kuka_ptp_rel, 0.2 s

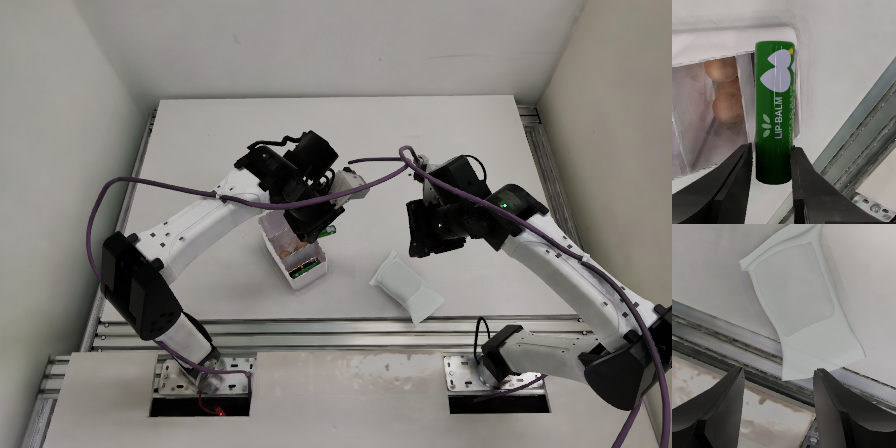R joints 33 68 67 -60 -2 20, 197 -142 203, 38 32 -87, 32 -93 -20, 38. L joints -43 92 87 -65 7 17, 237 73 193, 16 -32 -93, -87 -48 2, 19. Camera -175 21 939, 50 0 -86, -1 -100 -1

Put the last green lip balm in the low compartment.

R: GRIP(38.0)
L: PTP_REL {A1 0.29, A2 0.29, A3 -0.65, A4 -0.73, A5 -0.28, A6 -0.21}
L: GRIP(0.0)
